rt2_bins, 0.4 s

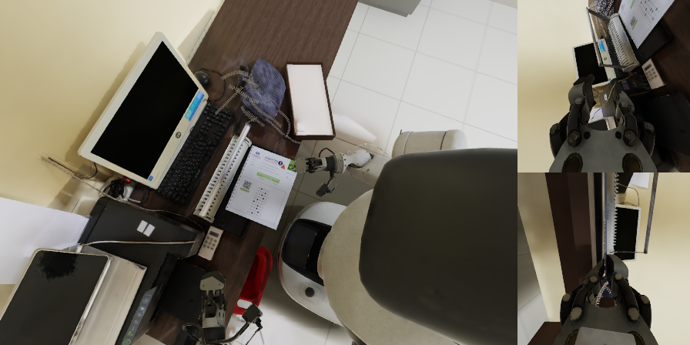R 245 -243 26, 88 47 1, 0 0 100, 2. L 341 199 254, 42 -85 -32, -24 24 -94, 32. Camera 275 53 960, 10 -23 -97, -92 -39 0

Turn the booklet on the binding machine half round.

0 115 139 164 110 117 153 255 124 122 134 134 110 101 191
